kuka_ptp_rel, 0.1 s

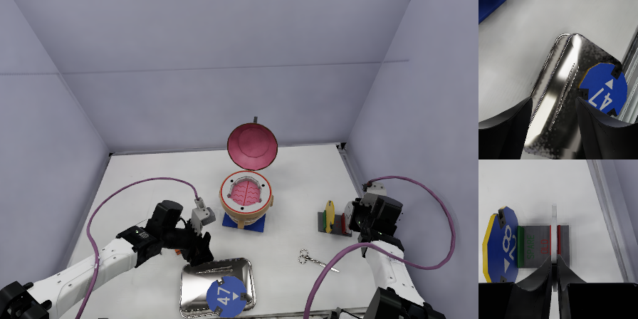R joints -29 72 38 -2 -12 -8, 324 -442 121, 78 -19 -59, -23 -97 0, 5. L joints -33 80 48 -18 32 6, 229 53 120, 16 -75 -65, -80 -48 36, 53. Camera -46 -53 878, 65 -1 -76, -4 -100 -2

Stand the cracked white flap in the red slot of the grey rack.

R: PTP_REL {A1 -0.47, A2 0.04, A3 0.15, A4 -0.09, A5 -0.55, A6 0.03}
R: GRIP(0.0)
L: PTP_REL {A1 0.43, A2 3.64, A3 4.49, A4 -3.97, A5 -3.42, A6 -6.27}
L: GRIP(53.7)
